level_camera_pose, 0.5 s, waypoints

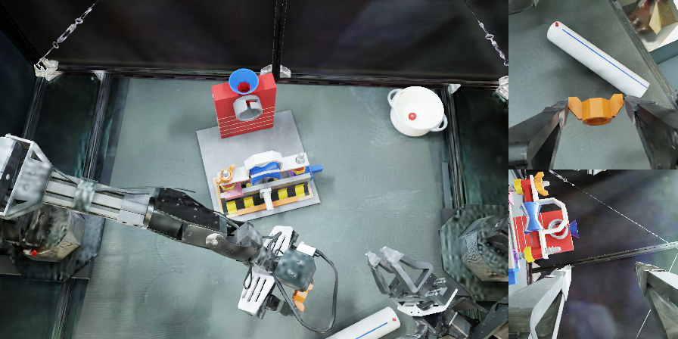R 209 722 118, -76 -15 64, 16 -99 -4, 55. L 82 767 58, 66 65 -39, -43 -10 -90, 49. Camera 943, 0 93 36, 100 0 0
R552680280424485564516401496055 L520692265566565461457490410049

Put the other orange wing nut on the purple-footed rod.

R550680277424481562494407465055 L521691266567564462458490410007
